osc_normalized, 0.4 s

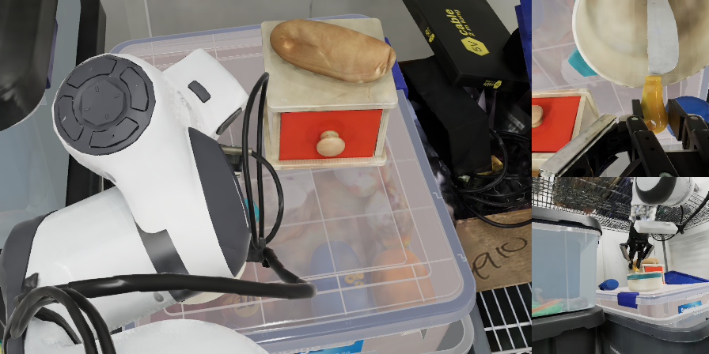R 700 45 349, 52 -10 -85, 14 99 -3, 26. Camera 147 4 1030, 62 -5 -79, -8 -100 0

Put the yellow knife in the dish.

[-0.017, 0.021, -0.066, 0.001, -0.008, 0.060, 1.00]
